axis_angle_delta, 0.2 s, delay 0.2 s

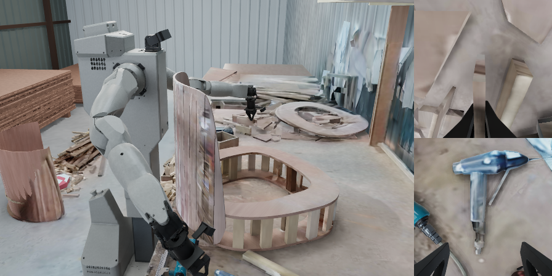R 429 -866 146, 33 33 -88, 71 -70 0, 70. L 588 783 112, 7 14 -99, -40 -90 -16, 9. Camera 560 -1745 881, -11 93 -34, 99 12 0

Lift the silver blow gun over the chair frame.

right position: 0.5 -0.1 0.0; rotation: 0.44 0.15 -0.89 0.8; gripper: 7.0
left position: 0.0 -0.1 1.1; rotation: 0.65 0.19 -0.73 0.7; gripper: 0.0
